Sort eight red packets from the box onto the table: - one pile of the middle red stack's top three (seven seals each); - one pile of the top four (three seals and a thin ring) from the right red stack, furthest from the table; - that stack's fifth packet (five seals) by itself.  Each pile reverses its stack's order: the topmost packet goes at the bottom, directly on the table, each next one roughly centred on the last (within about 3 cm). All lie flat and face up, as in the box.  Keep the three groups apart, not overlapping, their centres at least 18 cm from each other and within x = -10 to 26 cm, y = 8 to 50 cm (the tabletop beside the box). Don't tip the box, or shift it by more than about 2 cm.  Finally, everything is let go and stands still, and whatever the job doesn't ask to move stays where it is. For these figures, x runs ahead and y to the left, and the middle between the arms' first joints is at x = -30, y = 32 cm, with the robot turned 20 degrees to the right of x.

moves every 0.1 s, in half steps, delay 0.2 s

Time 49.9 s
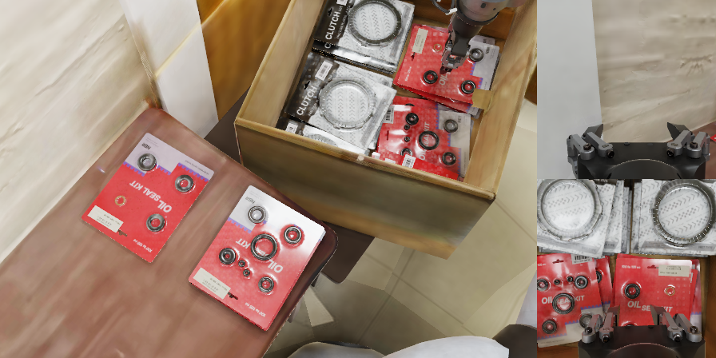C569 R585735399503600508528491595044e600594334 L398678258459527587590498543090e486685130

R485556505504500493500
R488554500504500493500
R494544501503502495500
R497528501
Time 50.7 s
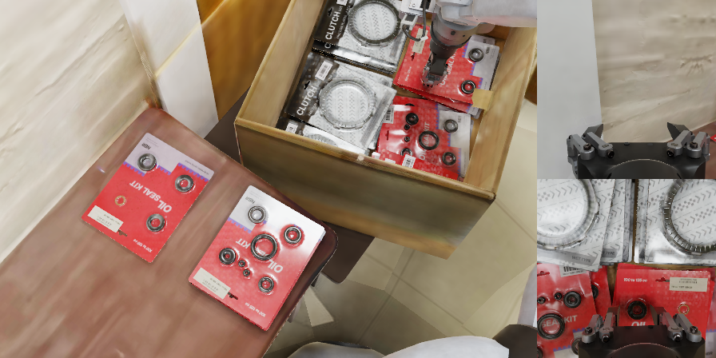C569 R581749399508599511529487595044e593602339 L398678258459527587590498543090e486685130

hold
hold
hold
R502500501500500500469
R502500501500500500469
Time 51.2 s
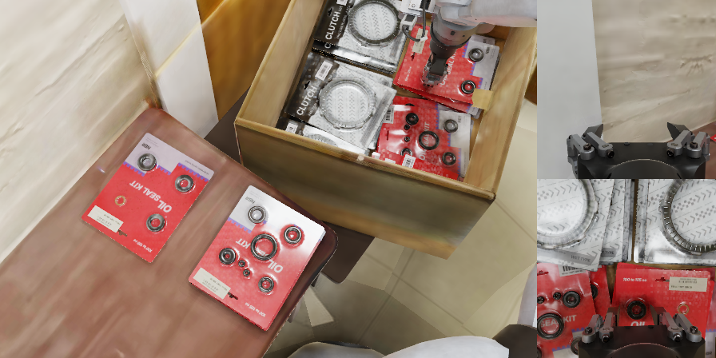C569 R581749399508599511529487595044e592602339 L398678258459527587590498543090e486685130

R500500500500500500478
R501500498500500500487
R501500498500500500487
R501500498500500500487
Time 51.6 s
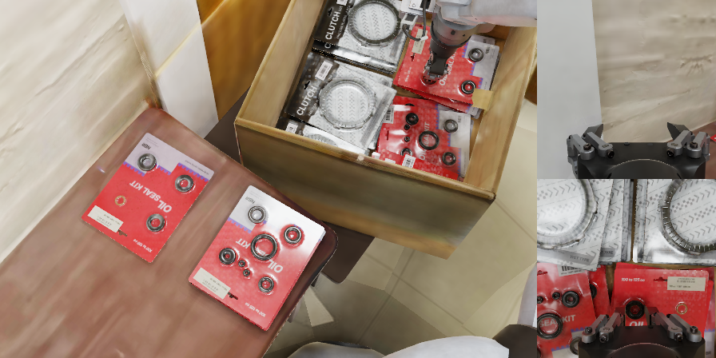C569 R582749399508599512529487595027e592601339 L398678258459527587590498543090e486685130

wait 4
R500484500
R500466500
R477448507
R456440511
R432438512
R421440510500496500490
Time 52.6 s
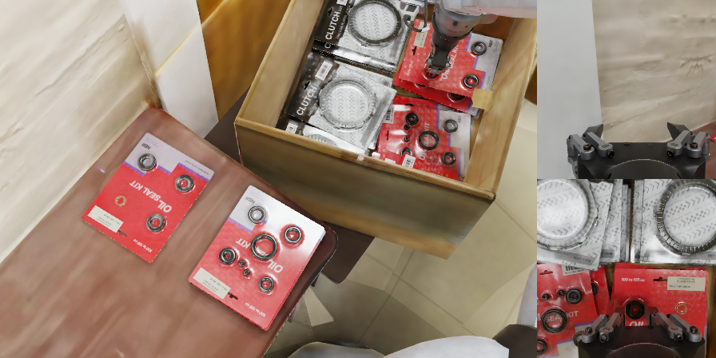C569 R578740400508599512529486595027e591596337 L398678258459527587590498543090e486685130

R419416495499490502490e450436481
R422388485499488502490e455414466
R437370476500484500490
R444368468499480502490
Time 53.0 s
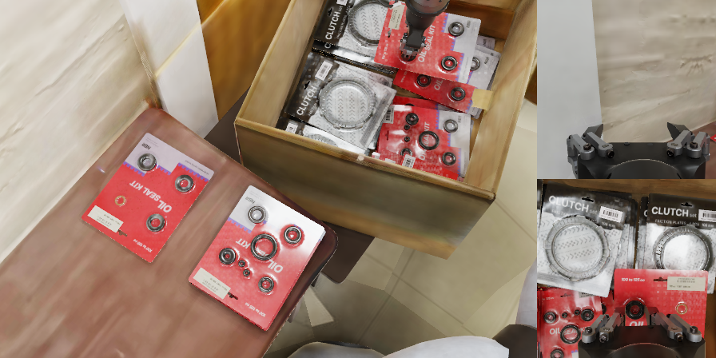C569 R562723400507599512524487596027e585584333 L398678258459527587590498543090e486685130

R448368459499474502490
R447368456499470502490e480412429
R437380442497466501490e474420428
R432392435497466501490
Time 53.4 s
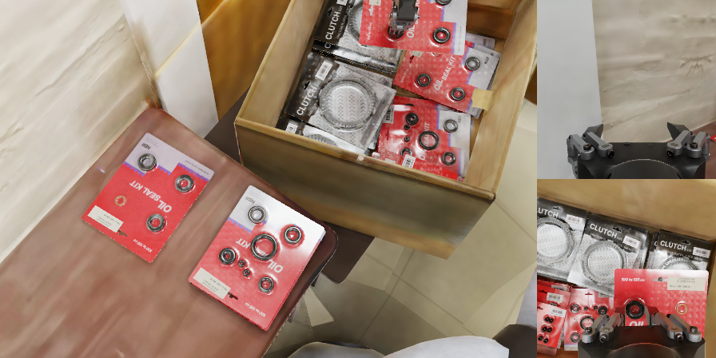C569 R551697392503599511507489599027e582567322 L398678258459527587590498543090e486685130

R415414420497464501490
R405428414497464501490
R396450401496462500490
R397462400496462500490
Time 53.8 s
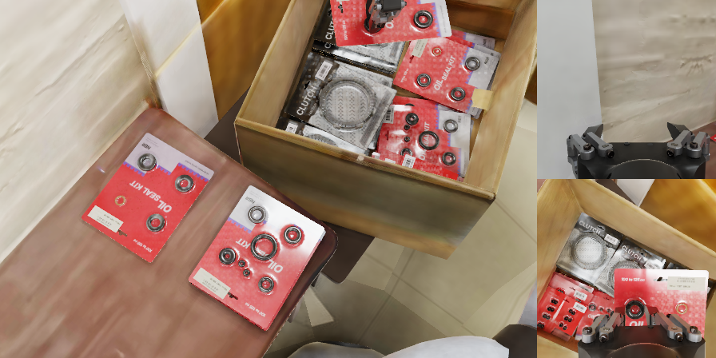C569 R534678378501600510482491598027e578555309 L398678258459527587590498543090e486685130

R396476394496462500490
R395484396496462500490
R393496392496462500490e472498497
R392504394496462500490e470506510
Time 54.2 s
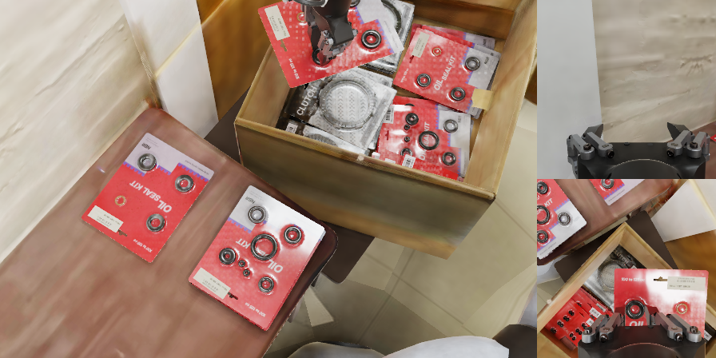C569 R513672358499600507457493590027e571550303 L398678258459527587590498543090e486685130

R393512392494460499490
R393514395495460497490
R391520398497462498490e436522524
R389524402497462498490e434534535
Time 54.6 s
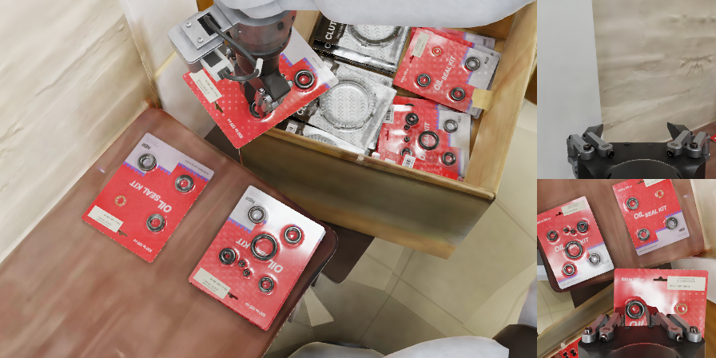C569 R491674337498600503434496575027e562551303 L398678258459527587590498543090e486685130

R389536406494468499490
R391544414496472500490
R412560441498480499490e420558535
R431570460498486499490e435570549
